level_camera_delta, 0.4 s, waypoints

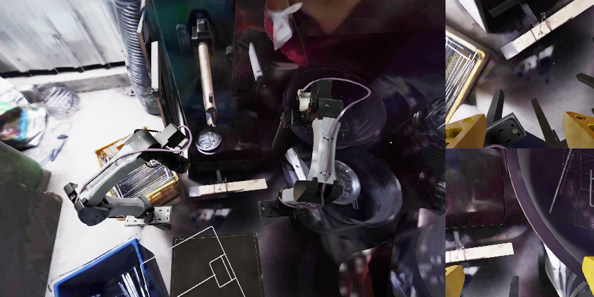R 299 685 495, -2 88 47, 100 0 5, 94. L -189 755 336, 16 97 16, 91 -8 -41, 59. Camera 1355, -1 88 48, 100 1 0

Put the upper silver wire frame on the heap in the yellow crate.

L568545398487520511483
